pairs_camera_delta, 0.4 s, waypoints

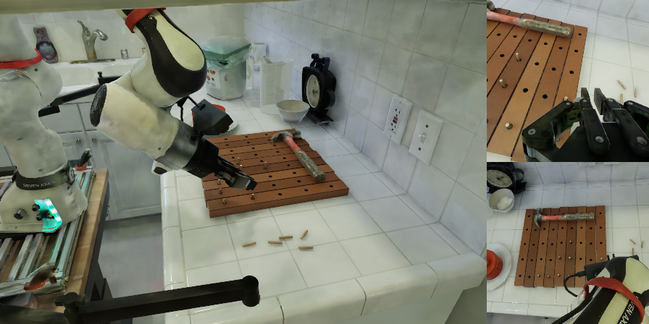R 13 45 705, 73 40 56, 43 37 -82, 15. Camera 500, 0 -86 -52

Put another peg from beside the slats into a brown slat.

position x=+18 y=+48 z=-46 rotation rx=+4.3 ry=+15.8 rz=+9.3 grip=-1
